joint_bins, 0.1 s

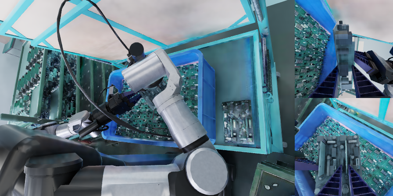R joints -19 -44 14 -118 -71 74 -98, 343 -108 304, 23 64 -74, 73 -61 -31, 16. L joints -14 43 -63 -123 -35 26 -61, 296 -60 307, 64 -71 -31, 21 -23 95, 31. Camera 138 -555 839, 18 64 -75, 14 -77 -62

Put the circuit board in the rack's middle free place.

128 128 128 128 128 128 128 0 128 128 128 128 128 128 128 0
